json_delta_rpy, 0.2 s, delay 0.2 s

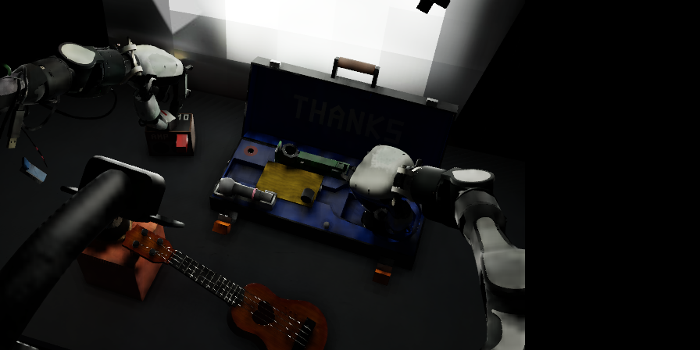R 546 -192 23, -30 22 -93, 58 81 1, 27, tips -48 -98 66, -48 -44 70, -30 -74 2, -42 -74 -12, -52 -71 -29. L 595 222 81, -14 -34 -93, 97 -21 -7, 15, tips 12 -90 76, 12 -47 77, 18 -73 14, 36 -72 6, 55 -70 -2. Camera -148 -204 938, 60 20 -77, 31 -95 0

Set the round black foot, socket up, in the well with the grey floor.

{"right": {"position": {"x": 1.3, "y": 1.0, "z": -0.9}, "grip": 0.43, "thumb": {"thumb_x": 0.2, "thumb_y": -3.2, "thumb_z": 0.7}, "index": {"index_x": 0.1, "index_y": 2.7, "index_z": 0.8}}, "left": {"rotation": {"roll": -0.3, "pitch": 0.0, "yaw": 0.1}, "grip": 0.00}}
